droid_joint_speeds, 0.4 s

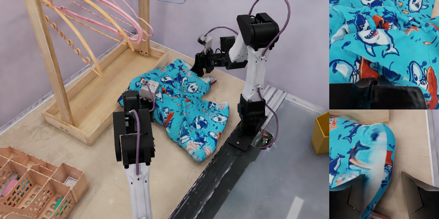R joints -44 104 33 38 -45 -17, 345 -477 33, 92 10 -39, 5 -99 -13, 61. L joints -46 133 79 31 30 13, 345 -174 37, 18 -92 -34, -98 -19 -1, 0. Camera -187 485 947, 40 -55 -74, -81 -58 0

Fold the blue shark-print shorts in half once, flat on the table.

[0.00, 0.06, 0.00, 0.06, -0.01, -0.02, 0.31, 0.01, 0.05, -0.03, 0.09, 0.00, -0.01, 1.00]
